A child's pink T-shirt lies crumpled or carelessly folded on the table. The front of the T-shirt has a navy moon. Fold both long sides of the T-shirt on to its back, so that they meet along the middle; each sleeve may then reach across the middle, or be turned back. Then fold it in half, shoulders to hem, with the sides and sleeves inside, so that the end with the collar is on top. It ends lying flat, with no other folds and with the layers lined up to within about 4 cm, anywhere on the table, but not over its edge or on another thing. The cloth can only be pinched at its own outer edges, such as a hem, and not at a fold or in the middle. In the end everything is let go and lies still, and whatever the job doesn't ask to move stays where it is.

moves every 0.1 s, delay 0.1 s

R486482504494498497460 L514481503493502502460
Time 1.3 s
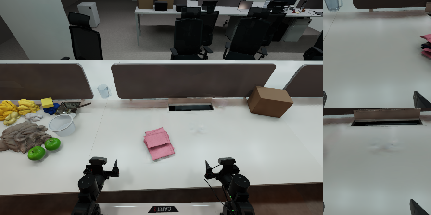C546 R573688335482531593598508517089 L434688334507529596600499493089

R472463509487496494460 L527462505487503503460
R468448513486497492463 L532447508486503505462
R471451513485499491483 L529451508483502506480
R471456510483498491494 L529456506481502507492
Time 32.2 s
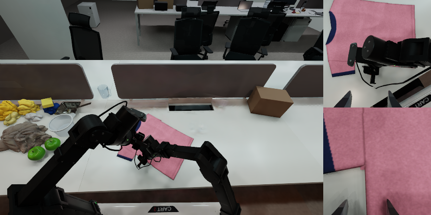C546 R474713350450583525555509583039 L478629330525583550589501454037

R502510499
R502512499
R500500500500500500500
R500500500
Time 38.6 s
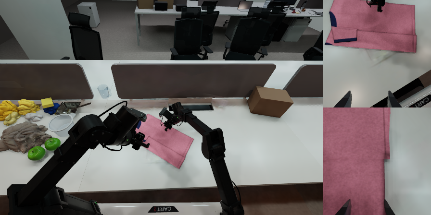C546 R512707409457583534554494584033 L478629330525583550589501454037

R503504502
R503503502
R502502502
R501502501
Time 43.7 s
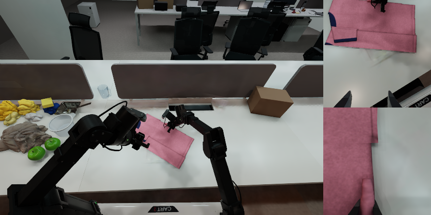C546 R516713412455581536553492584012 L478630330525583550589501454037

R498471494505501494490
R498461495507501493490
R488452494512499495490
R486451492514499495490
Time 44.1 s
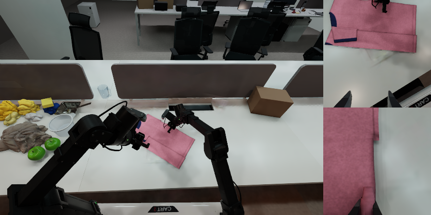C546 R518708408464585539554485583012 L478630330525583550589501454037

R486455493514499496490
R482460490516499496490
R480465486517499495490
R476473482520499493490
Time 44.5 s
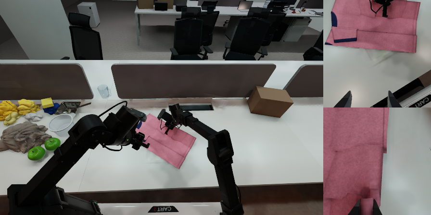C546 R514697401472583549551469581012 L478630330525583550589501454037

R473479480522498493490
R474485481522499493490
R475487482521499494490
R478497484519499496490
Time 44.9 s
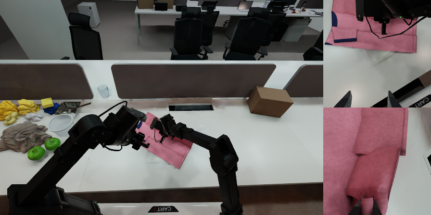C546 R506696389481574564542447574012 L478630330525583550589501454037

R479505487517499497490
R483507492513499499490
R487509495509499500490
R491507498504499501523
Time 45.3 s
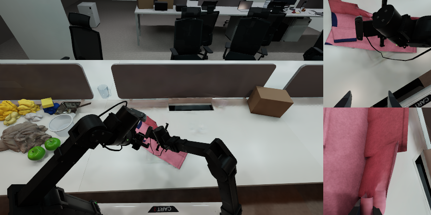C546 R502698384487561578537430561012 L478630330525583550589501454037

R493505499500498502523
R494501500499498503517
R494490504502499504500
R493489505503500505500
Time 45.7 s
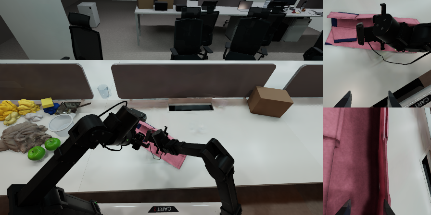C546 R501703382487563577534430563033 L478630330525583550589501454037

R493489505503500505500
R494489505503500504500
R496490503502500503500
R498492502
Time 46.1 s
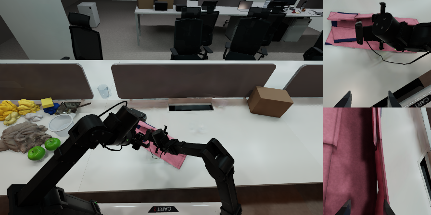C546 R500702383486561578535430562033 L478630330525583550589501454037

R500480495500498502505 L499506513499497499493
R501468489498496502505 L498512525499494497493
R502462485497494501500 L500516532499493496495
R502476488497495500500 L502510523499496496500
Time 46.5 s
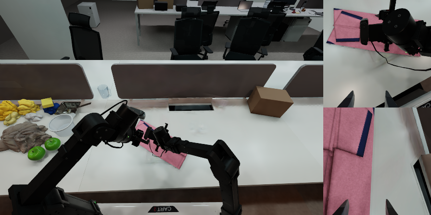C546 R500693381482561577536431563038 L476633335523583550592499460031

R505478488497496500500 L502509523500497497500
R508474487496495500500 L501512526500497497500
R510466486496495501500 L501516532500496498500
R507476490497496501500 L502511523500498498500
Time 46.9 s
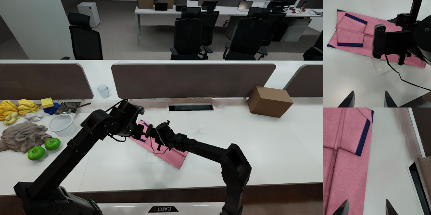C546 R501682376476563573534434568038 L475638345522584550594496466030

R512480490496497501500 L502511523500498498500
R516478488495496501500 L500514527
R520469487495496503500 L500519533500498499500
R512479491497497502500 L501511521
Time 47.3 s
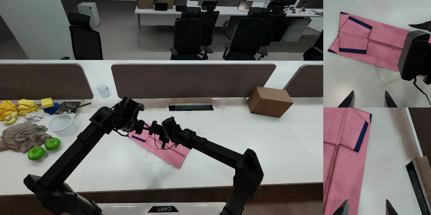C546 R507672373471566569533439572038 L474644355521584550595495470030

R514484491496497501500 L501510521502499498500
R519482490495497502500 L500514526
R523473489495497504500 L499520532501498499500
R525472490495498505500 L500521532
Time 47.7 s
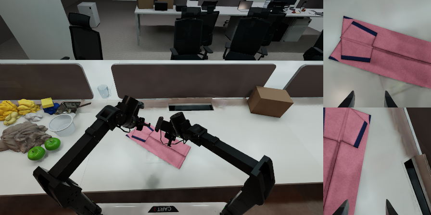C546 R513663370467568566534444575038 L473651364520584551596494472030

R526477489494498504500 L501520532502500500500
R527479489493498504500 L501520532
R528479489493499505500 L500521532502500501500
R529481490493500506500 L499521531
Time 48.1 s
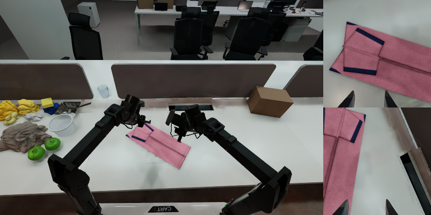C546 R524652369463569562539451578038 L473660375518584551596496474030

R528482490493500506500 L499521530
R529482491492501507500 L500520530503501500500
R530482490492502508500 L500520531503501501500
R530484491491502508500 L501520531503501501500
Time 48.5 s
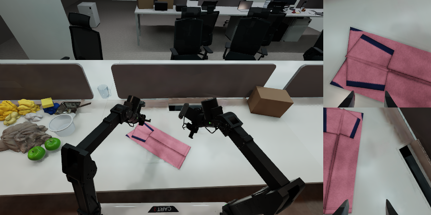C546 R536644367458570557546462580038 L471671386516585551597498474030

R529485491491503508500 L500521530503501501500
R530486492490504509500 L499522530503502501500
R530489492489504509500 L499521530503502501500
R525492493489504509500 L500521529503502501500
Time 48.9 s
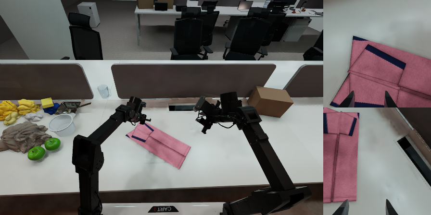C546 R549636366455571554555475579038 L470681396514585552596501473030

R521493493490504508500 L500522529503502502500
R519494494491504508500 L500523528503502502500
R520494495491504508500 L500523526503502502500
R517495496491504508500 L499520524503501502500
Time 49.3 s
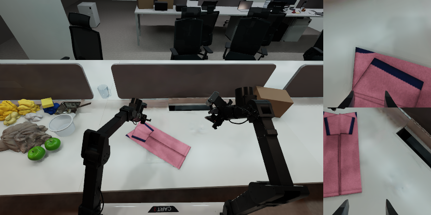C546 R559632365452572551564488576038 L470692406512585552596504471030

R514497495492503507500 L499516521503501501500
R511498495493502506500 L498512518503501501500
R507499496495501505500 L499507513503501501500
R501501497496500503500 L500505511
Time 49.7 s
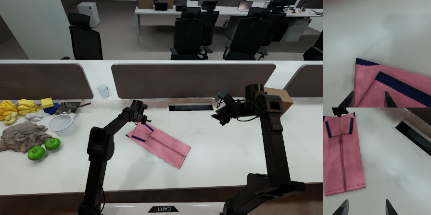C546 R566630365451573548569499573038 L469701412511584553595506470030

R498501498498499502500 L499503510
R497502498 L499503509
R497502499 L499503508502501501500
R497501499 L500502508
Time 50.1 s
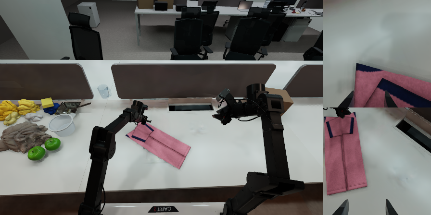C546 R567630365450573547569500572038 L469704414511584553595507470030

R497500499 L500502508
R498501499 L499502508
R499502499 L499500506
L499498505
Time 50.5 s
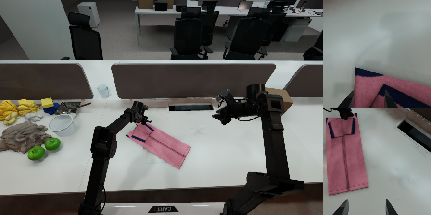C546 R566630365449572547569501573038 L469706416510584553595508469030

L499496504
L500496504
L500496503
L499496503
L500497502
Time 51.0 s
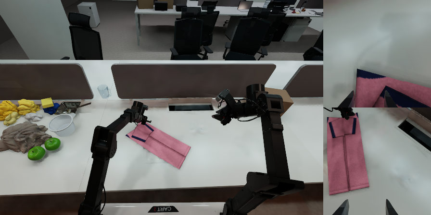C546 R566630364449572546568502573038 L469706416510584554595508469030

L500497501
L500498501
L500498501
hold
hold
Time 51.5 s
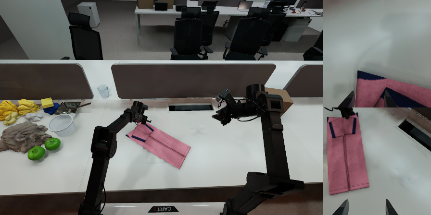C546 R566630364449572546568502573038 L469706417510583554595508469030

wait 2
L498502501
L497504502
L496506503
L497507502
L497509501
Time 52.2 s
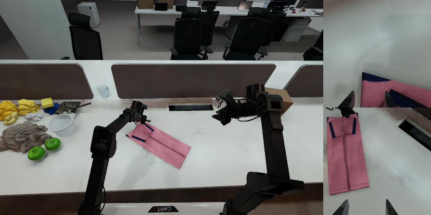C546 R566630364449573546568502573038 L467706418510583555595509470030

L497509501
L497510502
L497510501
L499511500
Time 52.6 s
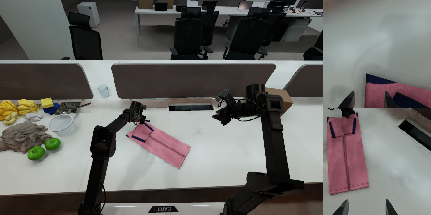C546 R566630364449573546568502573038 L466708419510583555595509470030

L501510500
L501510499
L501512498
L501512498
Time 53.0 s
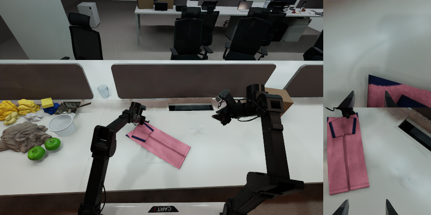C546 R566630364449573546568502573038 L465710419510583555595509470030

L501512498
L501512498
L501512498
L501511498
